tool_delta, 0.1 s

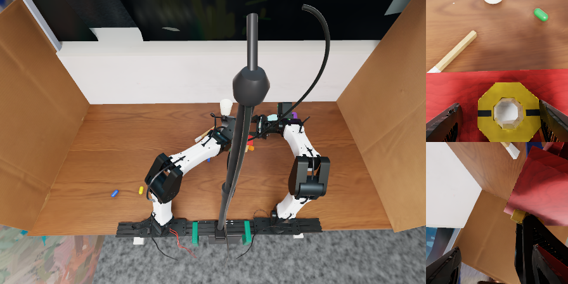R 159 765 580, -83 45 32, -11 43 -90, 52. L 67 805 563, 6 72 70, 99 2 -11, 52. Camera 995, 1 84 55, 100 -1 0

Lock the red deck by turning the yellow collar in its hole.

R500500500500500500499 L502510503495496504503
